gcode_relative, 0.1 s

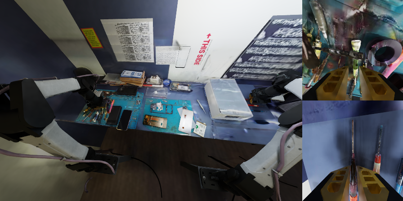R 458 -635 20, 24 -24 -94, -97 3 -26, 10. L 323 425 18, -3 1 -100, 30 -95 -2, 19. Camera 76 5 554, 52 10 -85, 10 -99 -5

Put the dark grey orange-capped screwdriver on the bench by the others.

T1 G91 G1 X0.0 Y0.0 Z0.0 A0.0 B0.0 C0.0 S0.0
T2 G91 G1 X-0.4 Y0.2 Z0.0 A0.0 B0.0 C0.0 S19.1
